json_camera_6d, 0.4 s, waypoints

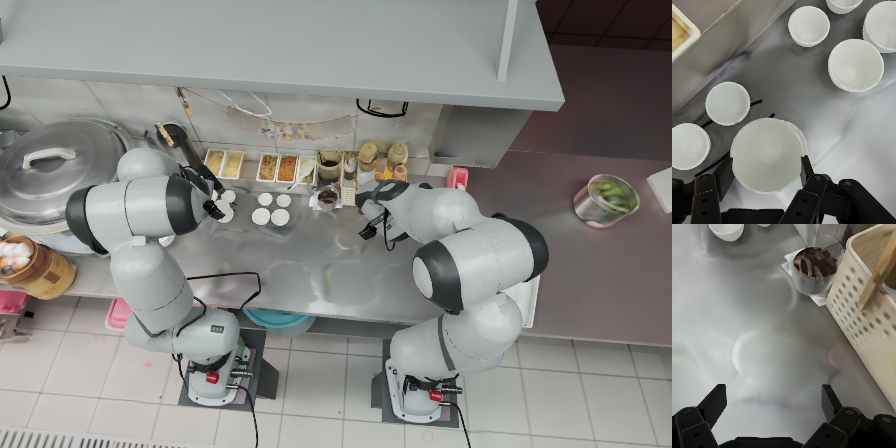R 109 2 1256, -38 22 90, 52 -75 41, 88. L -437 -53 1325, 21 29 93, 64 68 -36, 65. Camera 1221, 2 -47 -88
{"right": {"position": [0.109, 0.002, 1.256], "rotation": [-0.763, -0.625, -0.167, 0.524, -0.748, 0.408], "gripper": 0.088}, "left": {"position": [-0.437, -0.053, 1.325], "rotation": [0.744, -0.667, 0.045, 0.636, 0.685, -0.356], "gripper": 0.065}}

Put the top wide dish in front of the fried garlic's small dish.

{"right": {"position": [0.108, 0.002, 1.256], "rotation": [-0.762, -0.626, -0.166, 0.525, -0.747, 0.408], "gripper": 0.088}, "left": {"position": [-0.492, -0.059, 1.318], "rotation": [0.738, -0.674, 0.039, 0.641, 0.682, -0.352], "gripper": 0.024}}
